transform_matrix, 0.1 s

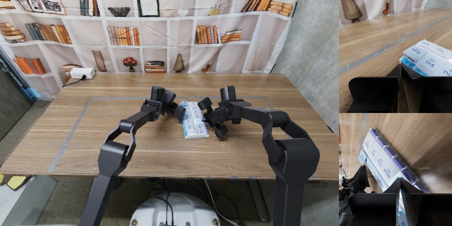R 527 -153 36, 49 42 -76, -56 -51 -65, 0. L 647 -27 25, 65 -59 -48, -66 -75 1, 0. Camera 0 17 632, 70 -1 -72, -2 -100 -1
right matrix: 0.666 -0.562 0.491 0.527 -0.746 -0.513 0.424 -0.153 0.014 -0.649 -0.761 0.036; gripper: 0.000
left matrix: 0.363 -0.663 0.655 0.647 -0.309 -0.749 -0.587 -0.027 0.879 0.011 -0.477 0.025; gripper: 0.000

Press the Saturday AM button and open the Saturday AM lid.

right matrix: 0.662 -0.581 0.473 0.523 -0.749 -0.514 0.417 -0.154 0.001 -0.630 -0.776 0.026
left matrix: 0.345 -0.670 0.657 0.646 -0.305 -0.742 -0.597 -0.040 0.888 0.005 -0.460 0.031
